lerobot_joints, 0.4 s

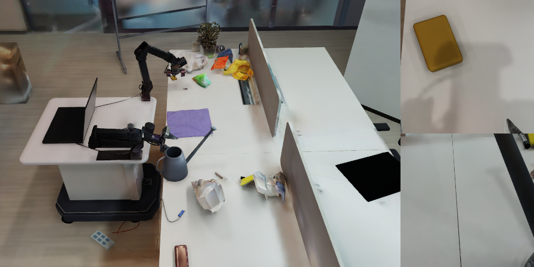R joints 2 4 2 -13 6 8, 238 -309 100, 95 -5 -30, -7 -99 -8, 88. L joints 26 81 48 -37 -31 -58, 219 518 74, 0 59 -81, 100 1 0, 69. Camera 355 -2011 1601, 2 77 -64, 100 -2 0
{"right_j1.pos": 2.3, "right_j2.pos": 3.9, "right_j3.pos": 2.1, "right_j4.pos": -13.2, "right_j5.pos": 5.5, "right_j6.pos": 7.5, "right_grip.pos": 99, "left_j1.pos": 25.7, "left_j2.pos": 81.2, "left_j3.pos": 48.4, "left_j4.pos": -36.6, "left_j5.pos": -31.2, "left_j6.pos": -58.1, "left_grip.pos": 78}

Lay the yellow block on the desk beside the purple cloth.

{"right_j1.pos": 2.3, "right_j2.pos": 3.9, "right_j3.pos": 2.1, "right_j4.pos": -13.2, "right_j5.pos": 5.5, "right_j6.pos": 7.5, "right_grip.pos": 99, "left_j1.pos": 35.9, "left_j2.pos": 94.6, "left_j3.pos": 63.0, "left_j4.pos": -47.8, "left_j5.pos": -26.1, "left_j6.pos": -70.5, "left_grip.pos": 76}
